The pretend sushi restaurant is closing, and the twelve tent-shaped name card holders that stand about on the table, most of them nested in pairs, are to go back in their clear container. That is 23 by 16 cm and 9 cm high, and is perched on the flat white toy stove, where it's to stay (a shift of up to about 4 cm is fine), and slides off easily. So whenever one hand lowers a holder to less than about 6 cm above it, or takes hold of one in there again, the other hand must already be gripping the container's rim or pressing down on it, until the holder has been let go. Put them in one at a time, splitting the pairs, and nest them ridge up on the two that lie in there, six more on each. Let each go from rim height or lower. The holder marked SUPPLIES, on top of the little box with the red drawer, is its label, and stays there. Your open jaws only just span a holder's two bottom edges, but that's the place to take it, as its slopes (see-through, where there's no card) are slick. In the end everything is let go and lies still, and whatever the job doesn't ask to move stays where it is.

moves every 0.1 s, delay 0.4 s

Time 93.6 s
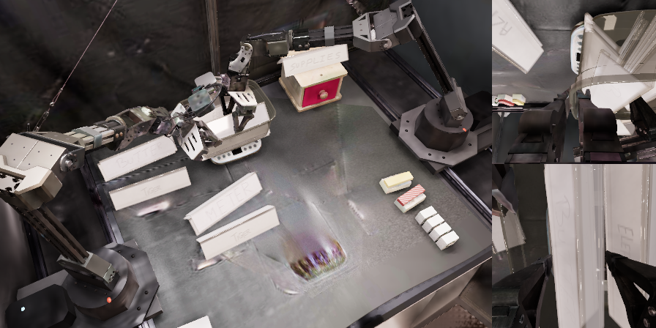C555 R486709424478593470460520590061 L479701407566570528460502591003

R499495495
R498494495
R499494496
R499495496
R499494498
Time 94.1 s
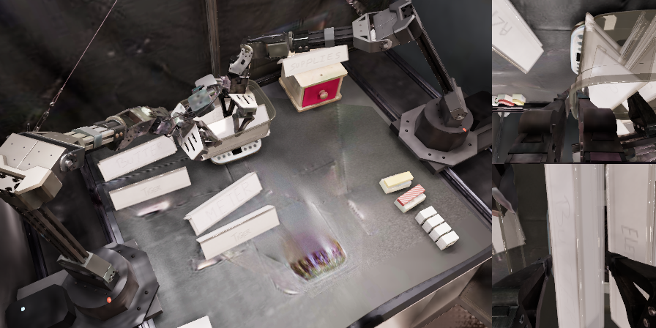C555 R486710424478593470460520589061 L479701407566570528460502591003

R499495499
R499496500
R498496500
R498496500
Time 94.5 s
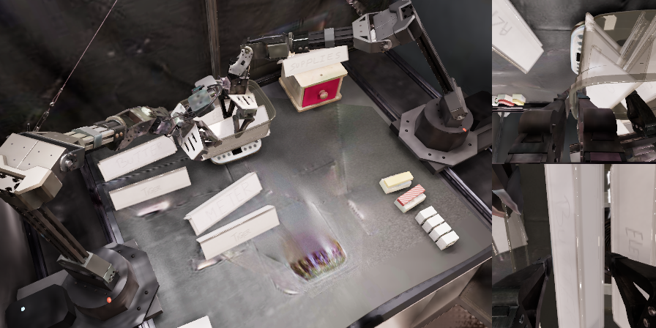C555 R486710422478593469459520589061 L479701407566570528460502591003

R499496501
R499496501
R498496500
R499497501
R499498500
R499498500
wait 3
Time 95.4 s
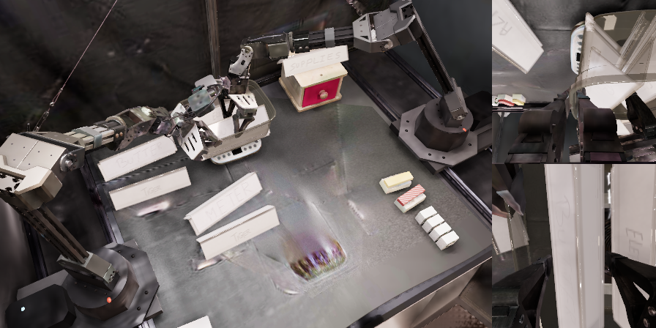C555 R486709422478592469458520589061 L479701407566570528460502591003

hold
R500500500500500500514
hold
hold
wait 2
